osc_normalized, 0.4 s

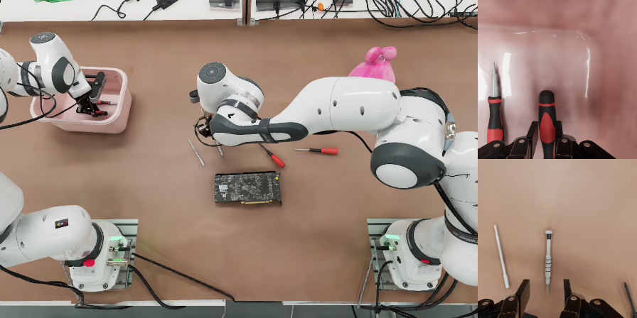R 371 116 107, -4 4 -100, 38 -92 -5, 39. L 499 620 43, -17 1 -99, -98 8 17, 20. Camera -44 38 1051, 32 1 -95, 0 -100 -1

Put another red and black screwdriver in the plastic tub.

[0.000, 0.022, -0.083, 0.005, 0.002, -0.005, 0.08, -0.002, -0.003, -0.031, 0.000, 0.000, 0.000, 1.00]
